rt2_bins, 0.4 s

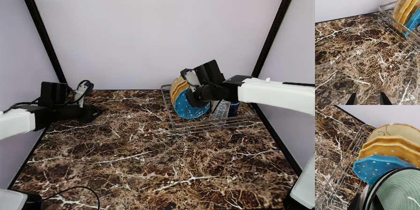R 411 -126 213, 73 26 -63, 49 -84 22, 17. L 348 256 185, 64 -53 -55, -52 -83 19, 31. Camera -179 20 667, 76 -1 -65, -1 -100 0

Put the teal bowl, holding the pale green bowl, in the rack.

0 129 128 128 128 128 127 255 128 128 128 128 128 128 166
